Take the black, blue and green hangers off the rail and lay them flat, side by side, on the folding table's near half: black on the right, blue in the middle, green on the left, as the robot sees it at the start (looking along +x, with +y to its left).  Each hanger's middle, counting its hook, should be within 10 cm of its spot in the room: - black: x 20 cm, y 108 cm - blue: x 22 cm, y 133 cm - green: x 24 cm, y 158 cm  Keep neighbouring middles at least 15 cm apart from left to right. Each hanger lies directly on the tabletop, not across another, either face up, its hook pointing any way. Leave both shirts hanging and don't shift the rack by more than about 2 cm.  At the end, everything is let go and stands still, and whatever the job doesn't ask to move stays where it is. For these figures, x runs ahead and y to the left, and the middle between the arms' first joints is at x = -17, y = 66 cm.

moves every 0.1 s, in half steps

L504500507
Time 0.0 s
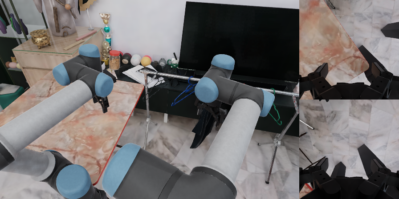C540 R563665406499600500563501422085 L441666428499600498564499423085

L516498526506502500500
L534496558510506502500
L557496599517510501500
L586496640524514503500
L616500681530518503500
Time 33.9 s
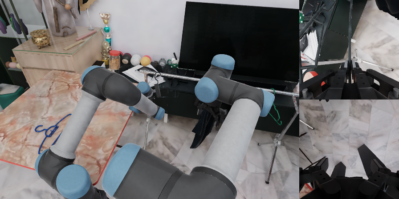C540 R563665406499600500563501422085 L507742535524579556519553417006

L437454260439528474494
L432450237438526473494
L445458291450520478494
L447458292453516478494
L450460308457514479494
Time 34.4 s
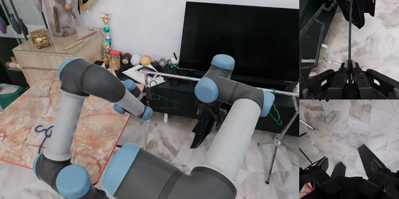C540 R563665406499600500563501422085 L498736501540587528512525404006

L454464324461512481494
L462470359470508484494
L472478404479506489494
L483486443488502492494
L490492471494502497494
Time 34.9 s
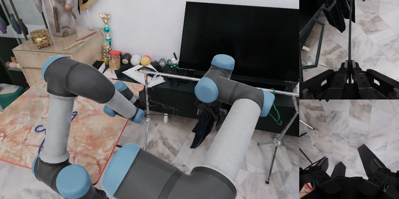C540 R563665406499600500563501422085 L493732482547587513509510401006

L495494488
L496496496
L499496499
hold
L483500499497496500494
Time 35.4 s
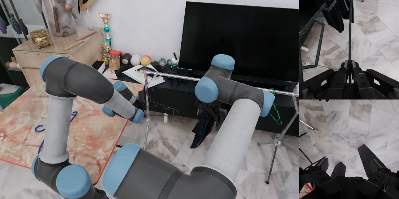C540 R563665406499600500563501422085 L493731480548587512509509401006

L437506493490488498494
L369512478482478498494
L296518453469464496494
L232522419457450491494
L276518425464458493494
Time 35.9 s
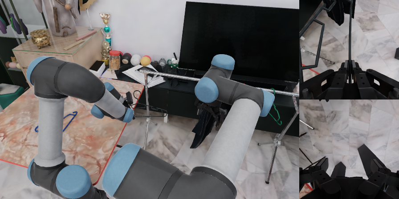C540 R563665406499600500563501422085 L471733476548587509522497403006

L253518391458448487494
L248514356453440481494
L301510378463450483494
L295506345459442478494
L309502322459438472494
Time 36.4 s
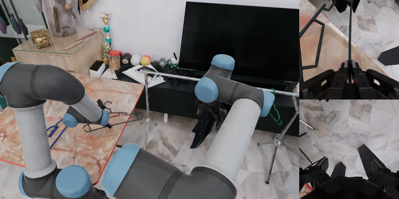C540 R563665406499600500563501422085 L437735458553584504546474415006

L354502354467450479494
L366498340467446473494
L390496343470446473494
L408494351473448473494
L432494378479456476494
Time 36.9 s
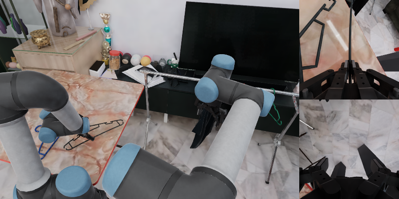C540 R563665406499600500563501422085 L416734434563577506562454437006

L459496416485470484494
L478498449491482490494
L490500474496490496494
L495500488
L499500496
